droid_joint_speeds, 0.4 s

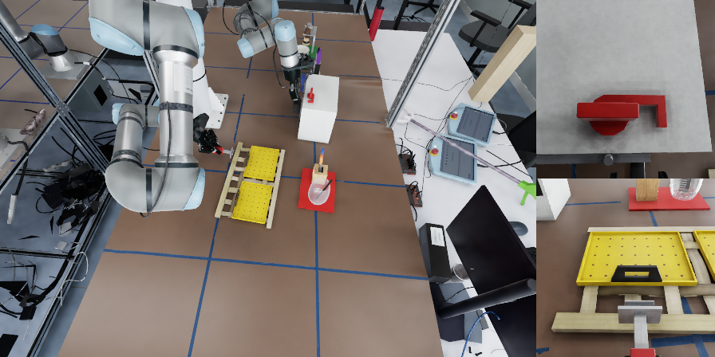R joints -24 -98 128 -109 34 133, 151 -322 59, 70 -7 -71, -10 -99 0, 21. L joints -29 -154 -82 -87 -97 -66, 489 -102 192, 25 -10 -96, -11 -99 7, 38. Camera 422 -1125 1014, -3 57 -82, 100 8 1

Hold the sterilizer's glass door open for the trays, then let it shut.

[0.00, 0.00, 0.00, 0.00, 0.00, 0.00, 1.00, 0.00, 0.00, 0.00, 0.00, 0.00, 0.00, 0.57]
